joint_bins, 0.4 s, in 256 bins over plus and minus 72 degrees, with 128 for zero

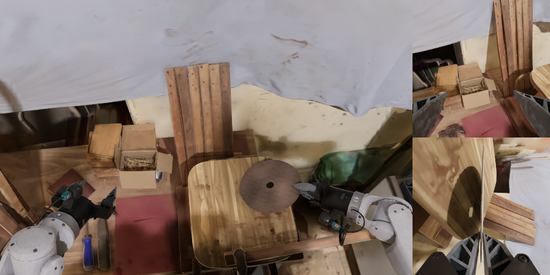R joints 11 18 -17 -119 -10 -43 14, 367 -236 56, 54 77 -34, 20 28 94, 2. L joints 1 26 -28 -136 -117 52 10, 357 293 151, 78 -24 -57, -28 -96 2, 83. Camera 23 35 974, 49 -2 -87, -6 -100 -1

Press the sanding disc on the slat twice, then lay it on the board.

128 128 124 129 122 128 123 227 128 128 128 128 128 128 128 255
